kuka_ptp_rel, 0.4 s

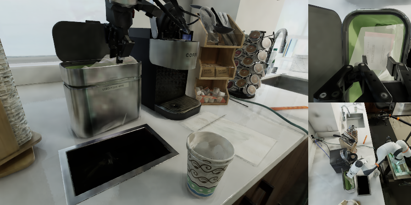R joints 20 39 4 -63 -14 121 -69, 777 286 228, 36 -1 -93, -93 -11 -35, 39. Camera 277 486 319, 74 -53 -41, -57 -82 5

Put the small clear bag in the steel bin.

PTP_REL {A1 -0.24, A2 -0.13, A3 0.37, A4 -0.40, A5 -0.45, A6 0.38, A7 0.09}
GRIP(0.4)
